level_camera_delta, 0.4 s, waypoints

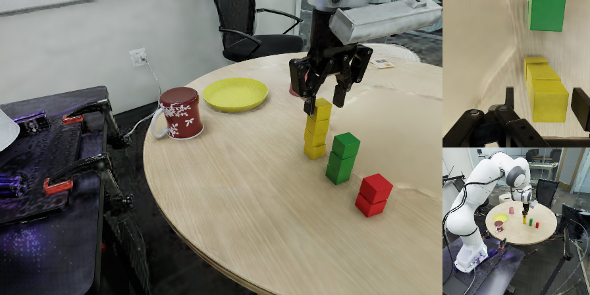R 164 260 442, 0 100 0, -95 0 -31, 57. Camera 375, -5 61 79, 100 9 0

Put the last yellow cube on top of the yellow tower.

R491468500500500500501
